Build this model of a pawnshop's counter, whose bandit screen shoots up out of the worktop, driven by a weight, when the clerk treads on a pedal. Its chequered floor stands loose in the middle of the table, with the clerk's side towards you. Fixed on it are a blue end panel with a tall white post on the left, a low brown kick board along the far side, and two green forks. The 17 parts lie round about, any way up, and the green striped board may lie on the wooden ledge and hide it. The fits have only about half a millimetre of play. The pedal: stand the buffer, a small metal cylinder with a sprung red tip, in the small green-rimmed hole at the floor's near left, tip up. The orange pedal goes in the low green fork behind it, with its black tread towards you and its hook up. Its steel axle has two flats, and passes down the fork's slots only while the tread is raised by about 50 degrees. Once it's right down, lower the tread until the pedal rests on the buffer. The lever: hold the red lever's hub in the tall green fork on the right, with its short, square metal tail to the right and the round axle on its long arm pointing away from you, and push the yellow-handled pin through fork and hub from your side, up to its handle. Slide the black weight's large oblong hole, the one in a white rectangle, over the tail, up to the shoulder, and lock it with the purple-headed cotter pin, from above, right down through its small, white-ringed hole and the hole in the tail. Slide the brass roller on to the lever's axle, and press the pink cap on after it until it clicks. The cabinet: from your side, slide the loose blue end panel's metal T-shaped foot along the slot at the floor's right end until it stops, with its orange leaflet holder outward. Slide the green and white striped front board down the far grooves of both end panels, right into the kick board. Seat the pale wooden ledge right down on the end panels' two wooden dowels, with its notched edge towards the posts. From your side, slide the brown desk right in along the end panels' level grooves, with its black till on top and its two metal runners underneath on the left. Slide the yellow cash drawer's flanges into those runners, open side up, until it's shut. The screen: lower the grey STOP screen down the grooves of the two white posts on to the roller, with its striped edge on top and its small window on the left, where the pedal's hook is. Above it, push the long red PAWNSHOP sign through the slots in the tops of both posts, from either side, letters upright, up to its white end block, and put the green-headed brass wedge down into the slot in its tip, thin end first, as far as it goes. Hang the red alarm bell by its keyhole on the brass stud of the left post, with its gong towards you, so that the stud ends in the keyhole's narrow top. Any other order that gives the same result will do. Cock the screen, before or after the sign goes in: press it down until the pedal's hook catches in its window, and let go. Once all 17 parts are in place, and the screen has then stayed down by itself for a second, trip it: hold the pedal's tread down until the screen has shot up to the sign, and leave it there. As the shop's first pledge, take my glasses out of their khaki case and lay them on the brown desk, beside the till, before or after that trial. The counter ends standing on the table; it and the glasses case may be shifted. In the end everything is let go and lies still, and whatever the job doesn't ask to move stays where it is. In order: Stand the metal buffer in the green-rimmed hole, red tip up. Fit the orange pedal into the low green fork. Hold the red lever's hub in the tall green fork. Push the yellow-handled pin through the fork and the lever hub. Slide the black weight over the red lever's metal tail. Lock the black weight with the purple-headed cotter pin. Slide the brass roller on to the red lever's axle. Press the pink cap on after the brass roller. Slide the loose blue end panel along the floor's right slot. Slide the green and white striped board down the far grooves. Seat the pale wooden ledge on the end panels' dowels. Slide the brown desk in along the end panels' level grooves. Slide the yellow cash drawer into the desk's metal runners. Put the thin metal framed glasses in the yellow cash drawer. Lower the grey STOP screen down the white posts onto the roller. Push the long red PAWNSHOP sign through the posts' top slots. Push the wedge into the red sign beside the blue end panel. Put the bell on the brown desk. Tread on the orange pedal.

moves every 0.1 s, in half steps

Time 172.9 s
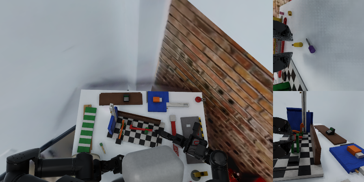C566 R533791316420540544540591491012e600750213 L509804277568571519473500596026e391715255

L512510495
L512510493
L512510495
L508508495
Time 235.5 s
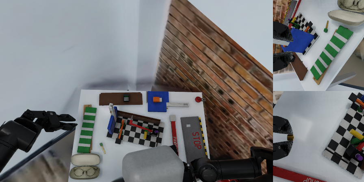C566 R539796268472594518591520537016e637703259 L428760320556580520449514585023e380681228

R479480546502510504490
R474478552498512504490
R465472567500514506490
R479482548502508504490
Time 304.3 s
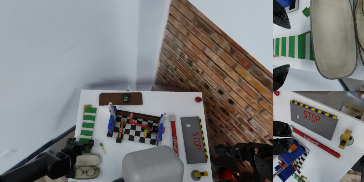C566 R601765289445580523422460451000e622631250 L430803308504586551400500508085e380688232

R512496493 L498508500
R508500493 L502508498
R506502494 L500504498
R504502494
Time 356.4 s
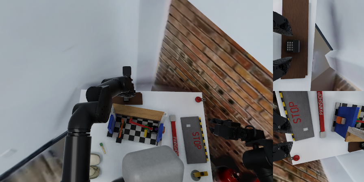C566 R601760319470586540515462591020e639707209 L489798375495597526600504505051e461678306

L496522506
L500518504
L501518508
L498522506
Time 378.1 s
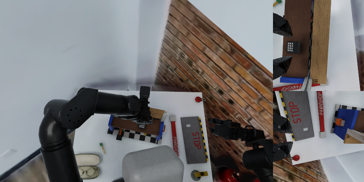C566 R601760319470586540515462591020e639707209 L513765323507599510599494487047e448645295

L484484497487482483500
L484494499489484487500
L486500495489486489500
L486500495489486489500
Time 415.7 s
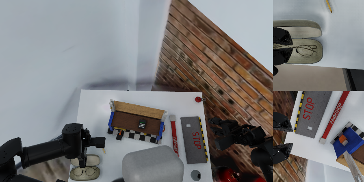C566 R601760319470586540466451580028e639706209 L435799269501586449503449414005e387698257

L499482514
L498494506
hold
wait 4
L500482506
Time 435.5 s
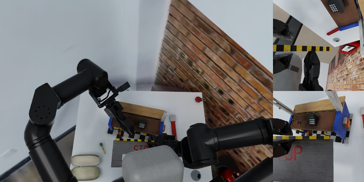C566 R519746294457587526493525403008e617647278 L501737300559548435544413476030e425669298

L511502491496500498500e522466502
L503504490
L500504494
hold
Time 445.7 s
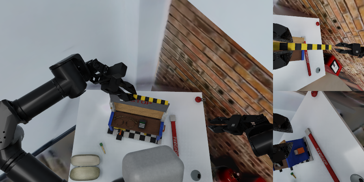C566 R600759318445581521448486416023e645693223 L504714337568572487481499402018e405659281

L500506498
L502506500
L500506500
L500504500
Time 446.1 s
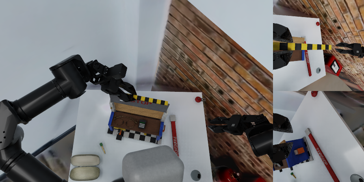C566 R600759318445581521448486416023e645693223 L504715337568572487481500402018e405660281

L500502500
L500504500
L500508500
L500510498
L500510498
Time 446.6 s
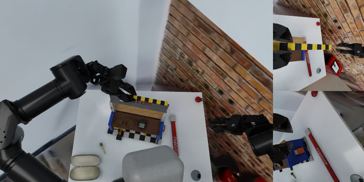C566 R600759318445581521448486416023e645693223 L504716337568572487481500402018e404660281

L500506498
hold
hold
hold
L500510500
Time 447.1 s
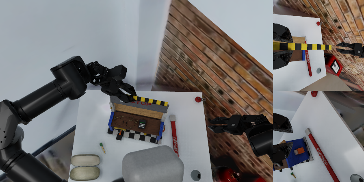C566 R600759318445581521448486416023e645693223 L504717337568572487481500402018e404661281

L500518500
L500526500
L500526500
L500522500
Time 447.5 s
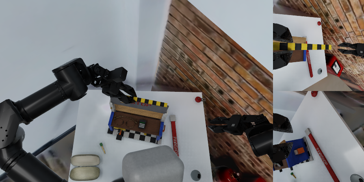C566 R600759318445581521448486416023e645693223 L504721337568572487481500402018e404662282

L500512498
L500510500
L500510500
L498514500
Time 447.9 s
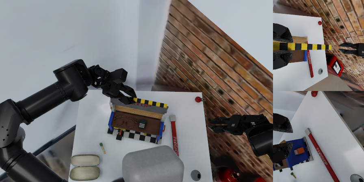C566 R600759318445581521448486416023e645693223 L504723337568572487481500402018e404663282

L500512500
L500514500
L500510498
L498506498
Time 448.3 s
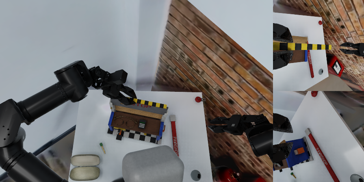C566 R600759318445581521448486416023e645693223 L504725337568572487481500402018e404664282

hold
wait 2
L498522500
L498544500
L498566500
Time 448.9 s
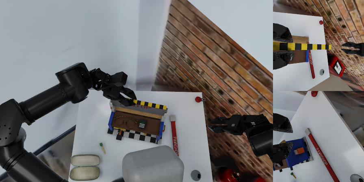C566 R600759318445581521448486416023e645693223 L504731337568572487481500402018e404666283

L498572500
L498572500
L498562500
L500546500e500532506
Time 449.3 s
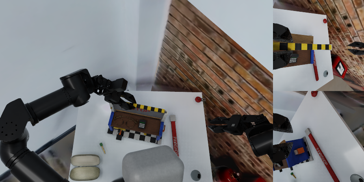C566 R600759318445581521448486416023e645693223 L504743337568572487481500402018e404671284

L500538500e498530506
L500532500
L500528500
L500522500
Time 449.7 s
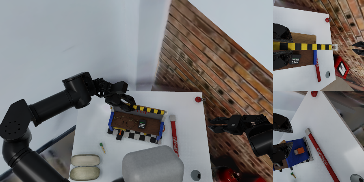C566 R600759318445581521448486416023e645693223 L504749337568572487481500402018e404675285

L500518500
L500518500
L500512500
L500512500
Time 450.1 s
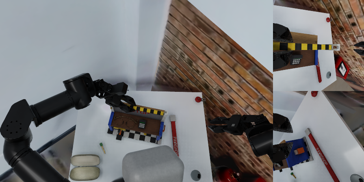C566 R600759318445581521448486416023e645693223 L504751337569572487481500402018e404676285

L500514500
L500516500
L500512500
L500508500
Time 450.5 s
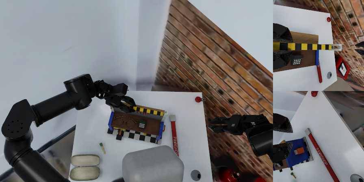C566 R600759318445581521448486416023e645693223 L504753337569572487481500402018e404677286

L500504500
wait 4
L500502500500500500514
L500502500500500500512
L500500500500500500511
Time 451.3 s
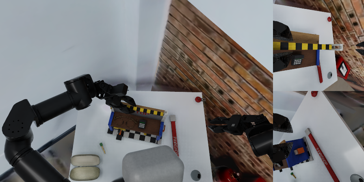C566 R600759318445581521448486416023e645693223 L504754337568572487481500402026e404678286

hold
hold
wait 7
L492490503
L484484503
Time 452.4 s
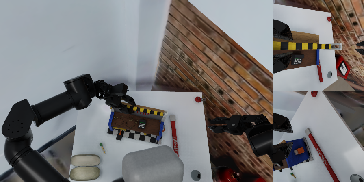C566 R600759318445581521448486416023e645693223 L503753337568572486481499402029e404677286

L478474508498498502500
L477470508498498506500
L484468507497496512500
L490470503493496517500
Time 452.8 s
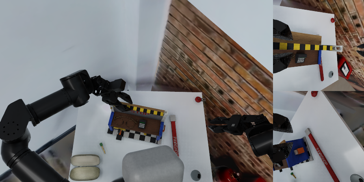C566 R600759318445581521448486416023e645693223 L499748338564576486483495402029e404673285

L508476497492496523470
L514486499492496523470
L516490499495498516479
L510498501495498514500
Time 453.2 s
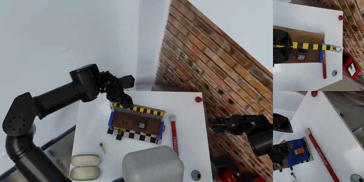C566 R600759318445581521448486416023e645693223 L501746337553583483487488402000e411667289

L510502501495496514500
L510502499495498512500e527496518
L508506499497498508500
L508510499496498506500
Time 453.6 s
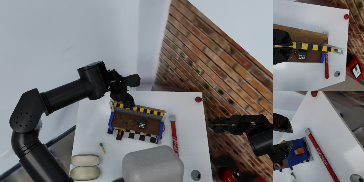C566 R600759318445581521448486416023e645693223 L502746337547586481490484402000e416665292

L504510500
L502504500
hold
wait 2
L500516500
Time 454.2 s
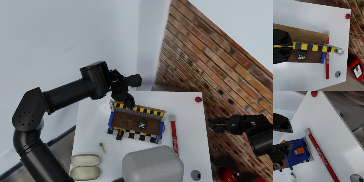C566 R600759318445581521448486416023e645693223 L503747337546587481491483402000e417665293

L500528498
L500546498
L500558498
L498570498
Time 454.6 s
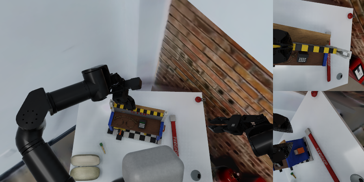C566 R600759318445581521448486416023e645693223 L503756338546587481490483402000e418669295

L496572496
L496548496
L498540498e498532504
L498540500e498534504
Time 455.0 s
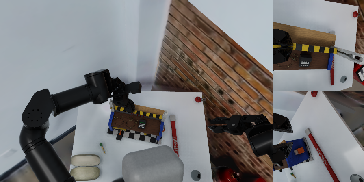C566 R600759318445581521448486416023e645693223 L503765338546587481490483402000e418675296

L500540496
L496534498
L496534496
L496528498
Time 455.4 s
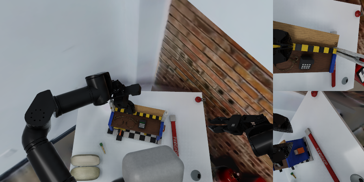C566 R600759318445581521448486416023e645693223 L503770338546586481491483402000e418679296

L496524498
L496520496
L496518496
L496518498
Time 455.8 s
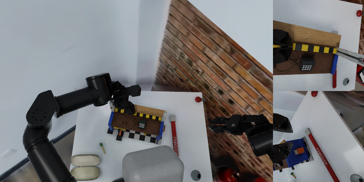C566 R600759318445581521448486416023e645693223 L503773337546586481491483402000e419680297

L498520498
L496518498
L496512496
L498506498
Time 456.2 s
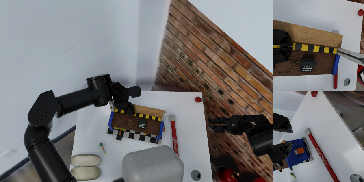C566 R600759318445581521448486416023e645693223 L503775337546587480491483402000e419681297

L498506498
L498504498
L498504498
L498504498
L498504498
L498504498
L498504498
L498504498
L498504498
L498504498
L498504498
L498490498
L498478498
L500466500
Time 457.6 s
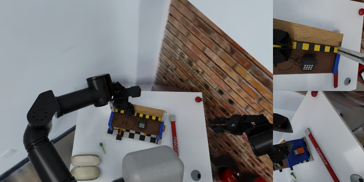C566 R600759318445581521448486416023e645693223 L502773336545587480491482402000e419680297

L502460504
L504468506
L504482506
L504490504
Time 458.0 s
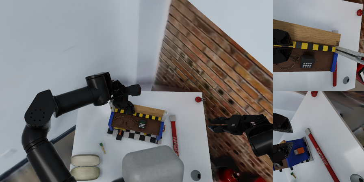C566 R600759318445581521448486416023e645693223 L502770337545587480491482402000e418678296

L502490504
L502490504
L504490504
L504490504
L504490504
L504490504
L504490504
L502492504
L502496502
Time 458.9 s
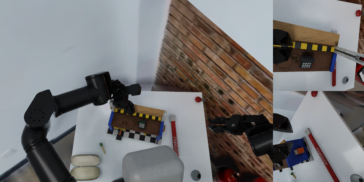C566 R600759318445581521448486416023e645693223 L503769337546587480491483402000e418678296

hold
hold
R490512495500508498517 L496480496
R479524489500516498517 L491462491502498498500
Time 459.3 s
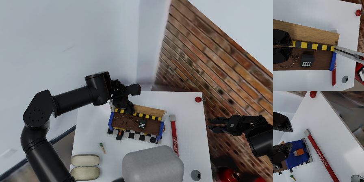C566 R599760318446581522445487417027e645693223 L502768336546587480491482402000e418677296

R465534483500522498513 L476454478508496497500
R462540481500526496505 L461456465510494495500
R469530482500518498500 L468468468506496496500
R471526484500516498500 L464476471506496496500
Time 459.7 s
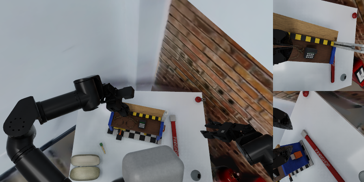C566 R593768315453583531431488428040e644698219 L496760331549586486494488401000e406674287

R471530486500520496500 L455482461508496495500
R465534483500522498500 L442484454510492497500
R477520488500514500500 L462492469506494498500e452516447
R475522486500514500500 L460492473508496497500e456522443
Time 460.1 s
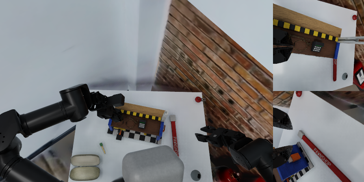C566 R588774312460584537422490438040e642701217 L487757324551586493497493400000e395675275

R473528490502520496500 L448490470510494497500
R464536479498522498500 L437488463512492497500
R475522486498512498500 L458492475508496497500
R475522488500512498500 L456496477508496499500
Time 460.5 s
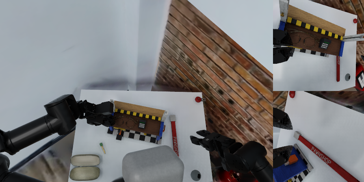C566 R583780310467585542414492449040e641705216 L477755318552585501501500400000e386679260

R473528490502520498500 L442496480512494501500
R462536479498522500500 L430498475512490501500
R473524484498514500500 L453498481508494499500
R475524486498514498500 L453500485508494501500
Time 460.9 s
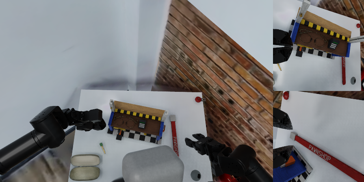C566 R579785307475585546408494461040e640709216 L465755315551586510505508400000e382685244

R473530488500520496500 L441500488512494503500
R462538479498520498500e482542497 L431500485512492503500
R471524482498512500500e483536493 L455502487508494501500
R469522486500514500500 L454504495508494505500
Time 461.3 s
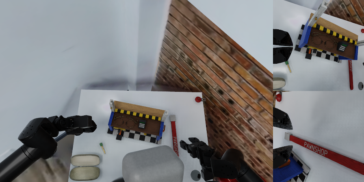C566 R574791305484586548404497473040e637715216 L454755313547586519509516402000e381690228

R471528490502520498500 L438506503513494509500
R460538479498522500500 L426508503515490509500e507500429
R473524486498514500500 L454506499508494503500e505492454
R475522492500510500500 L454508507507494508500
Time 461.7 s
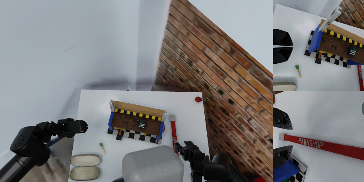C566 R569796302491586550401498485040e631724214 L442756314542586528512525404000e382690218

R484524499502512498500 L447510516511494509500
R477526494500512500500 L447510516511494509500
R484520497500510500500 L457512511507496508500
R490514499500506500500 L474508506504498504500
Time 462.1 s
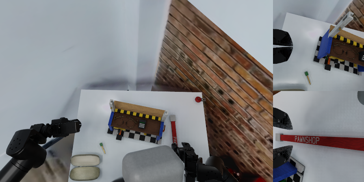C566 R566801301495586551400499492040e626730212 L434758317536587534513532406000e382690214

R494512500500504500500 L478508506502496504500
R496510502500504500500 L480508507502496506500
R496510502 L481508509504498504500
R496508504500504498500 L486506507502500504500
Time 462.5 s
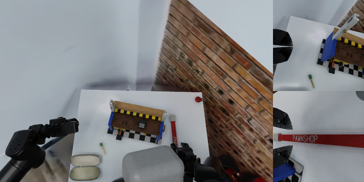C566 R566803301497586551400500495040e624733212 L430759319533587537514535407000e383690214

R496506502 L484508505502498504500
R494506502 L488506505
R498506502 L488506503502498502500
R498506502500502500500 L486506505
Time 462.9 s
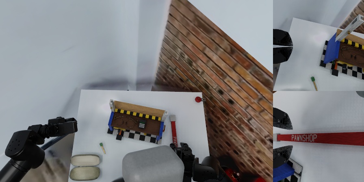C566 R565804302498586551400500496040e623734212 L428759320531587539514537408000e383690213

R498504502 L490504503
L494504500
L500502500
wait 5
R498514504
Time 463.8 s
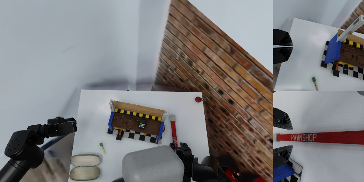C566 R565805302498586551400500497040e622735212 L427760320531587539514537408000e383690213

R499526510
R498520506
R498516506
R499518508
